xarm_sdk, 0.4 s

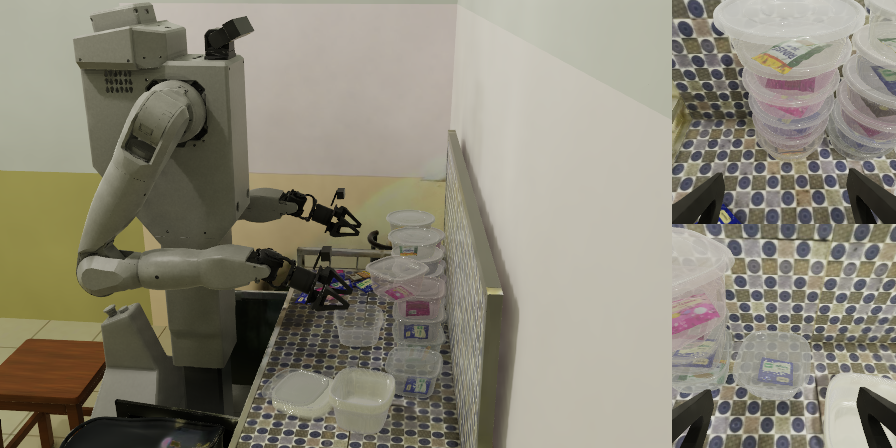R 454 -252 254, 93 0 -36, 1 -100 2, 89. L 439 238 254, 93 -1 -35, -1 -100 0, 76. Camera 599 -1747 996, -11 93 -34, 99 11 0
right.set_servo_cartesian([454.1, -252.4, 254.2, 177.1, -68.6, 3.1])
right.set_gripper_position(841)
left.set_servo_cartesian([439.0, 237.5, 254.5, -179.5, -69.2, -1.2])
left.set_gripper_position(716)

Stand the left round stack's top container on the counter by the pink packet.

right.set_servo_cartesian([454.1, -253.4, 256.2, 177.1, -68.6, 3.1])
left.set_servo_cartesian([446.9, 233.8, 268.0, -116.6, -56.4, -65.0])
left.set_gripper_position(311)
